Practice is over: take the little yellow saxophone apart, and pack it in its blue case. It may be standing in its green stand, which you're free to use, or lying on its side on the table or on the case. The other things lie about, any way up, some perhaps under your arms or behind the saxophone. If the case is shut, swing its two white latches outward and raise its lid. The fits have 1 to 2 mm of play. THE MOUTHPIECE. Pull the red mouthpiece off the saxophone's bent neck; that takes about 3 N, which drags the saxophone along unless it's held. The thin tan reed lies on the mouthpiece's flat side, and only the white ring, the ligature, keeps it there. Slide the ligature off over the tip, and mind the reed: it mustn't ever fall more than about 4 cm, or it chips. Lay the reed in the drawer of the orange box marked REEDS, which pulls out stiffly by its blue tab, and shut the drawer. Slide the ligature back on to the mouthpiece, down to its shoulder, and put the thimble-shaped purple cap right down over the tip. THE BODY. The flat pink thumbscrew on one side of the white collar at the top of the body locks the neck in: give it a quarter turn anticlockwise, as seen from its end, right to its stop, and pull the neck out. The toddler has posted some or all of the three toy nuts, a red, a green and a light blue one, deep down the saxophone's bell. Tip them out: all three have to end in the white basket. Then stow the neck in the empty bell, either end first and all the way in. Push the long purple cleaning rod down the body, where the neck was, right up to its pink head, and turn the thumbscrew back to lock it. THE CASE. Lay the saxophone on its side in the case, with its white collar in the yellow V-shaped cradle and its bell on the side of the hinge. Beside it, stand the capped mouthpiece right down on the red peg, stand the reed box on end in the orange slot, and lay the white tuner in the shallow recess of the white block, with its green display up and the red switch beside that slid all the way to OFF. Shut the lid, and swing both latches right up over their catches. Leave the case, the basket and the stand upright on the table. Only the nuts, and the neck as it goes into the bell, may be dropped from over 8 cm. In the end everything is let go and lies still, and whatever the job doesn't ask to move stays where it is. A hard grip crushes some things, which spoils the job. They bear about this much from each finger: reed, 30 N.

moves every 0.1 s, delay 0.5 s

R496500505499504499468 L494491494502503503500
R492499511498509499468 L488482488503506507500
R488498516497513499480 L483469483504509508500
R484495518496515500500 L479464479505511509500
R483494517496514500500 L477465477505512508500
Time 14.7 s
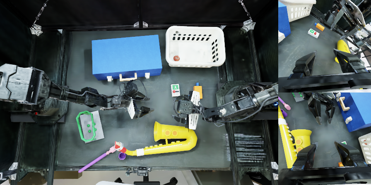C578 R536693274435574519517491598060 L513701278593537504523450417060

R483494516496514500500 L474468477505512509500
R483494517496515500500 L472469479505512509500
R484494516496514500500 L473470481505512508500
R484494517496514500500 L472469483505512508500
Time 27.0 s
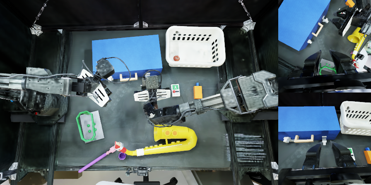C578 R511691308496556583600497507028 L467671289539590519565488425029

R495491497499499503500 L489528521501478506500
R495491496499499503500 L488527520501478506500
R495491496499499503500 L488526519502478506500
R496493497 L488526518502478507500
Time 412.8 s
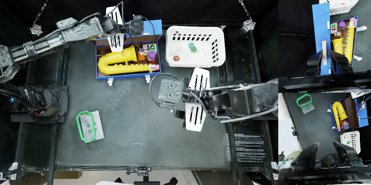C578 R526629273462590519520488597050 L483660350529584545506546411017

L501517475517500501500
L501518478516500501500
L502524478515501502500
L501527480516500502500
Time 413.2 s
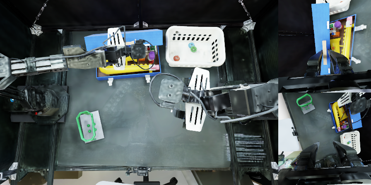C578 R526629273462590519520488597050 L484665337528574561505562422017

L500525483514500502500
L501527483512500501500
L501530485511500501500
L500529487509500501500
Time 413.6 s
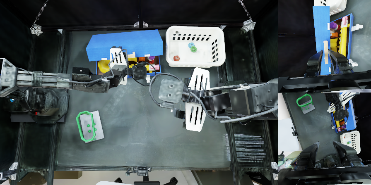C578 R526629273462590519520488597050 L485670328528564571504573432017

L500528489509500501500
L500526493508500500500
L500525495508499500500
L500520496507500500500
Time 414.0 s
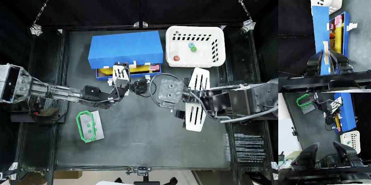C578 R526629273462590519520488597050 L485680321528553580503583444017

L499515498506500500500
L499512499505499500500
L500509500504499500500
L500505500503500500500
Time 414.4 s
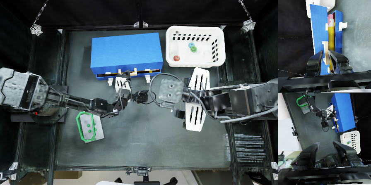C578 R526629273462590519520488597050 L486689316528547584502587451017

L501503501503500499500
L501503501503500498500
L501505501503500499500
L500505501503500499500
